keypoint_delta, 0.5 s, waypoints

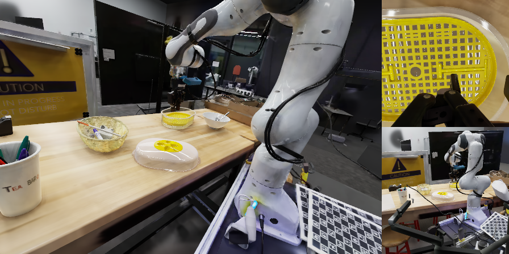R -49 231 824, 2 100 -1, -46 0 -89, 51. Camera 334, 6 36 93, 99 -16 0

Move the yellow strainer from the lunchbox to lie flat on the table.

R525535579493500508497500497
